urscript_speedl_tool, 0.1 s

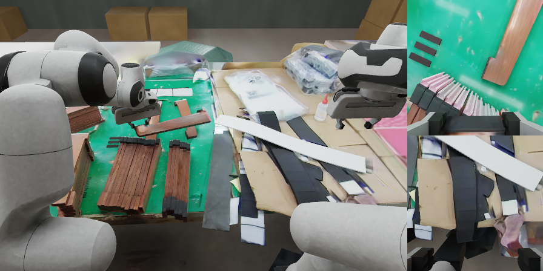R 464 434 565, -1 100 -3, 100 2 7, 78. L -279 659 847, -4 100 1, 88 3 47, 52. Camera 800, 1 65 76, 100 -1 0

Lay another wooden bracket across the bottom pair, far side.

speedl(in_tool([0.000, 0.000, 0.000, 0.00, 0.00, 0.00]), a=5) # right
rq_move(1) # right
speedl(in_tool([0.257, -0.083, 0.037, 0.05, -0.24, 0.22]), a=5) # left
rq_move(119) # left
